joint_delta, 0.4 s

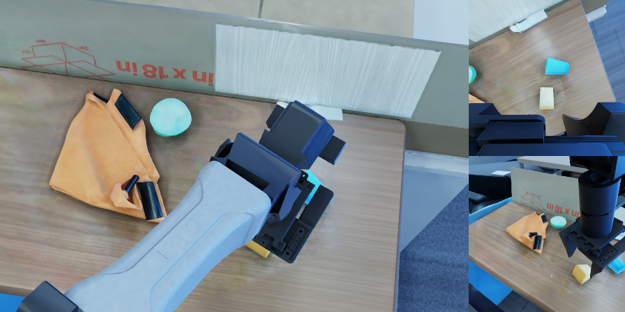R joints -26 92 67 -50 -1 -3, 264 -132 65, 23 -10 -97, -40 -92 0, 71. Camera 43 -140 823, 40 7 -91, 17 -99 0

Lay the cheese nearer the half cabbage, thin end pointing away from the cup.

R501537464568503506501
